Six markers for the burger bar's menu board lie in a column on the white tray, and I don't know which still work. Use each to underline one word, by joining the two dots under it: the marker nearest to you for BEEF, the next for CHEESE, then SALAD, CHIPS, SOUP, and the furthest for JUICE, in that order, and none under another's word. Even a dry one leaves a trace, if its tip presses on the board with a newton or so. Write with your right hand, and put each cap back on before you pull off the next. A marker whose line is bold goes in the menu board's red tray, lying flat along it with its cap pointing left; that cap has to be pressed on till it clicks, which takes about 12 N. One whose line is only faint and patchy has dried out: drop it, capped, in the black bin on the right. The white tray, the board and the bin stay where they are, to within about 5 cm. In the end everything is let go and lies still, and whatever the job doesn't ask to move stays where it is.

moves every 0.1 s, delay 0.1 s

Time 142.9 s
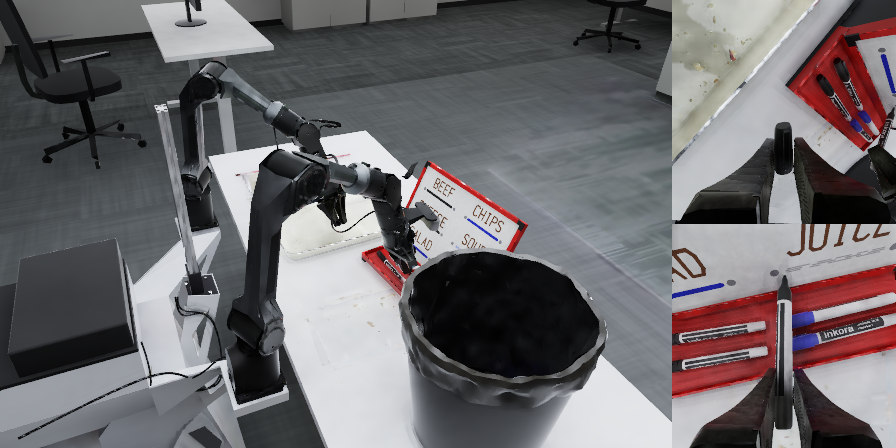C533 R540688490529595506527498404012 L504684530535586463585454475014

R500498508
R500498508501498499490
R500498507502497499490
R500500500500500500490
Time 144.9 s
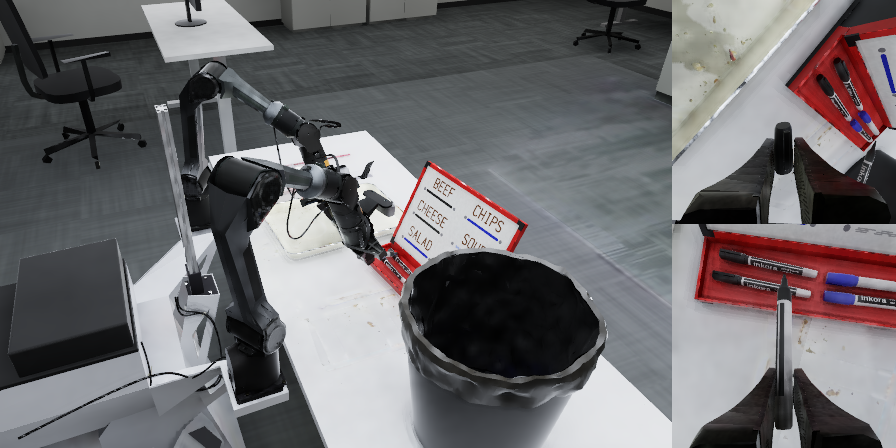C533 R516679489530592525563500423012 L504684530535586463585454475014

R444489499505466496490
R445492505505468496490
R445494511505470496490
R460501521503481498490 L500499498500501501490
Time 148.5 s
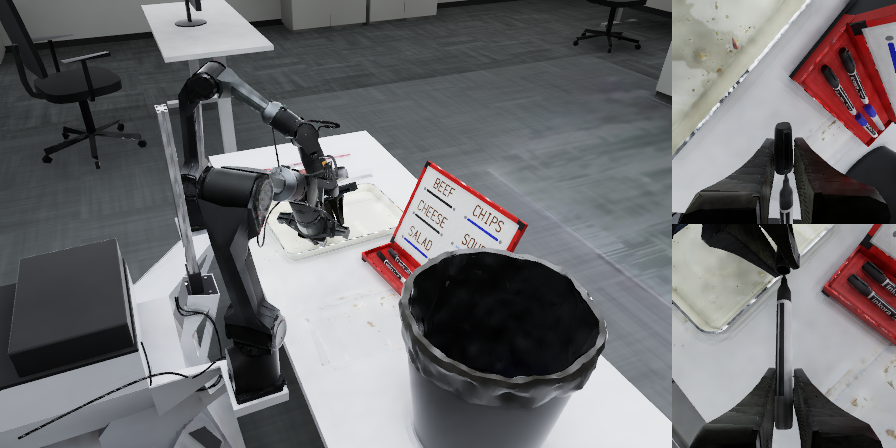C533 R492677503518587545593501463012 L502684528533586462586456474014

R501501500 L493497492
R502501503 L494496491
R503502505 L495496491
R503500508501500499490 L494497492500501501490
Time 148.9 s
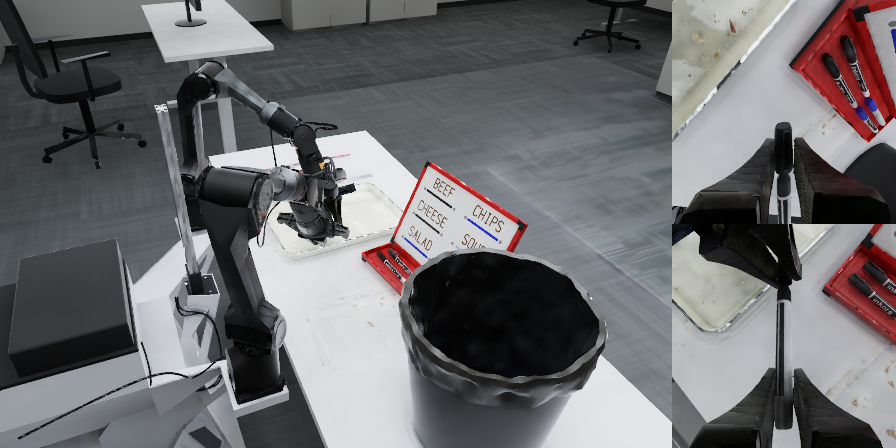C533 R491678503517588545593501463012 L501683525533587462586456474014

R504497510503500499490 L494496492499502501490
R505494512504500498490 L493495493
R505491513506500498490 L492495491498503501490
R506490515507500498490 L491495490498503501490
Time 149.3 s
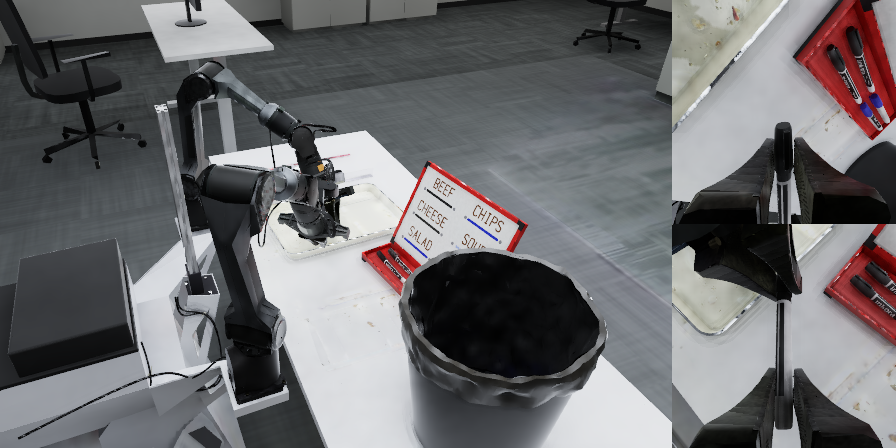C533 R492679504517588545593500463012 L500684523532587462587457474014

R507488517508500497490 L489494487497503502490
R508486519509500497490 L487494485496504503490
R508484521510500496490 L485494482496505503490
R509482523511500496490 L483493479495505504490
R510480526513500496490 L481493477495506505490
R511478528514500495490 L479493475494506505490
R511476530515500495490 L477492472494507506490
R511476529515500495490 L477493472494507506490
R512475530516500494490 L475492470493507506490
R512473532516500494490 L474492469493508507490
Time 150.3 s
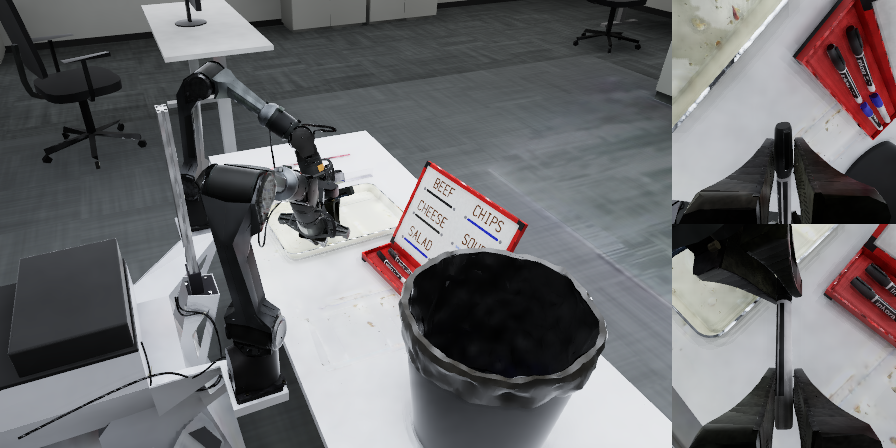C533 R492679505518587545593500463012 L500684523532587462587457474014

R512472532517500494490 L473492468493508507490
R513470534518500494490 L471492466492508508490
R513469536519500493490 L469491464492509508490
R514468536519500493490 L468491463492509509490
R500500500500500500490 L500500500500500500490
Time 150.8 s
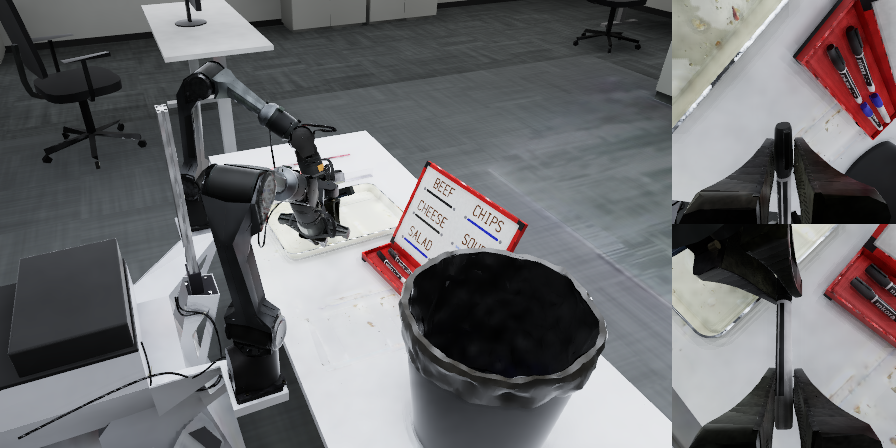C533 R492679505518587545593500463012 L500684523532587462586457474014

hold
R501498503 L497499496
R501497503 L497499495
R501499501 L499499498499500500523
R500500499499500500490 L500499500500500500523
R498495493 L499494507500500500518
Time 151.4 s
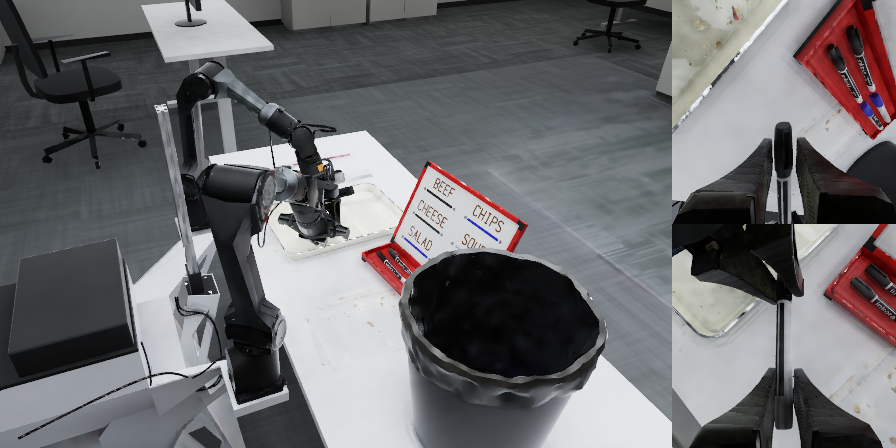C533 R492679505518587545593500463012 L500684523532587462586457474025

R497490488 L498489514
R511472479504506498490 L491482527
R525456472507512496490 L485477538
R540445467510517493490 L473479548
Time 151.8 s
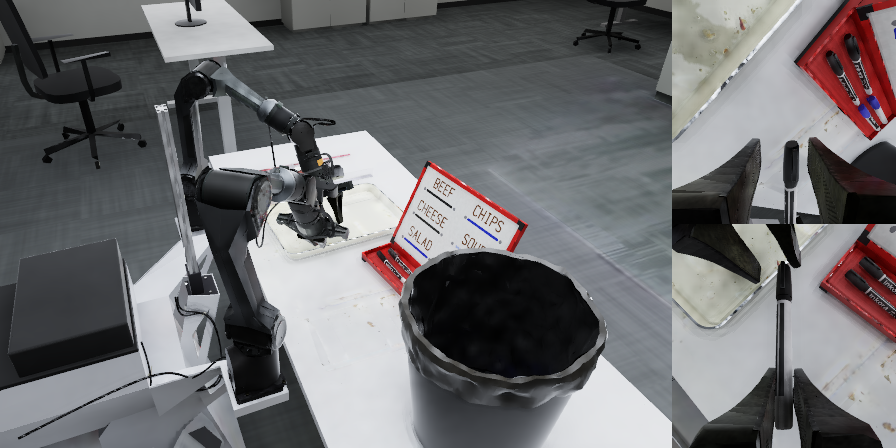C533 R492675500520587545592500461012 L499680527532587462587457475035

R548441466511519492490 L462485552
R552437467512520492490 L460490546
R552435468512520491490 L463492539
R550436465512520491490 L471494528
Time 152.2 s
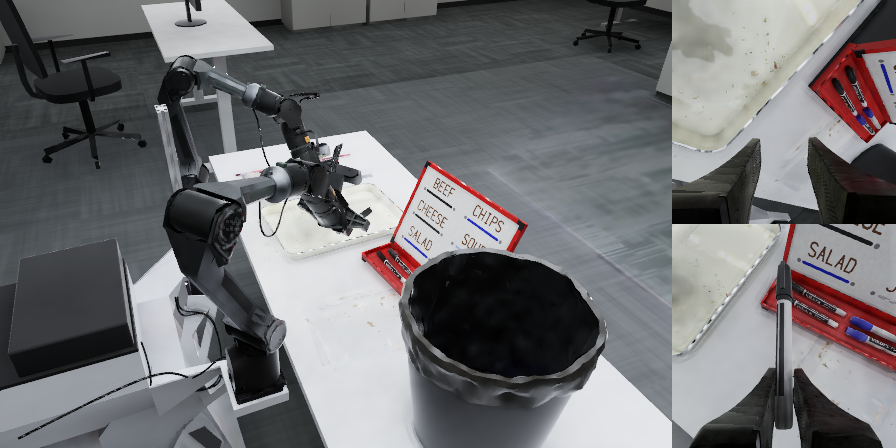C533 R508658489536581547581497441012 L490674544533587463586457474035

R549438462512521491490 L477496521
R547445455510523491490 L483497514
R545450448509525491490 L487498509
R542459440507526492490 L491499503
